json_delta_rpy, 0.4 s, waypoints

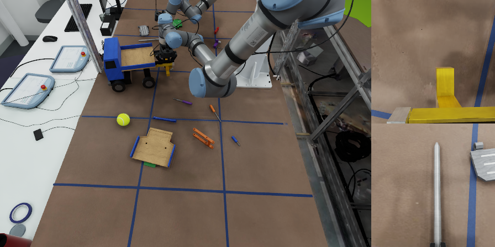R 616 -364 17, 38 5 -92, 14 -99 0, 10. L 540 20 77, 5 -2 -100, 98 21 5, 20. Camera 379 1118 998, 2 -57 -82, -100 -3 0

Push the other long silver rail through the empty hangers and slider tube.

{"right": {"position": {"x": -2.8, "y": 2.0, "z": 35.3}, "rotation": {"roll": 0.3, "pitch": -0.4, "yaw": 0.0}, "grip": 0.00}, "left": {"position": {"x": 0.0, "y": 0.0, "z": -0.1}, "grip": 0.00}}
